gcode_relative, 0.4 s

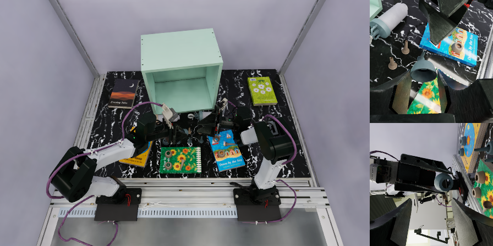R 277 -60 168, 17 98 -3, -8 -2 -100, 57. L 254 16 147, 39 -87 -30, -84 -47 27, 37. Camera -170 -14 957, 51 3 -86, 1 -100 -2

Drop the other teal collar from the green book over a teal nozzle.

T1 G91 G1 X0.1 Y0.1 Z0.1 A-0.3 B-0.2 C0.0 S57.8
T2 G91 G1 X4.5 Y-3.0 Z7.6 A-3.3 B-6.8 C-5.8 S24.2
